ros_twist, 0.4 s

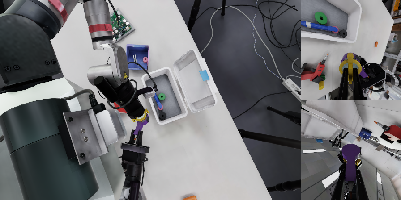R 119 -21 171, 53 85 1, -76 48 -43, 20. L 157 51 178, 13 -55 -83, 11 -82 56, 8. Camera 182 -23 918, 6 14 -99, 91 -40 0

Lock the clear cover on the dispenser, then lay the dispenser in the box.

right_twist: {linear: {x: 0.000, y: 0.000, z: 0.000}, angular: {x: 0.00, y: 0.00, z: 0.00}}
right_gripper: {position: 0.000}
left_twist: {linear: {x: 0.002, y: -0.007, z: -0.011}, angular: {x: 0.00, y: 0.00, z: 0.00}}
left_gripper: {position: 0.000}
